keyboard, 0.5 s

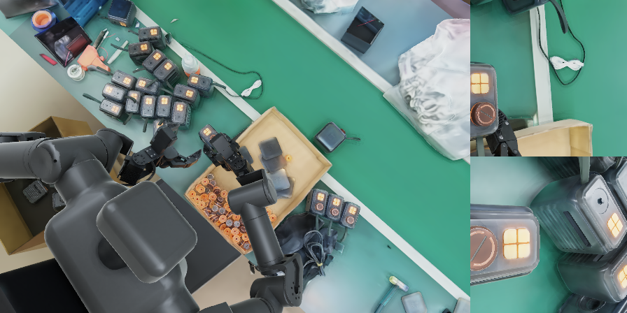R -79 1144 227, -47 71 52, 76 1 66, 53. L -144 1033 217, 54 68 49, 67 1 -75, 104. Camera 1209, 0 99 15, 100 0 0

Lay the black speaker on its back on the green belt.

R> d27 r56 s5 k3 e3 j8 x13 L> d21 r18 s16 i8 e4 l5 x1
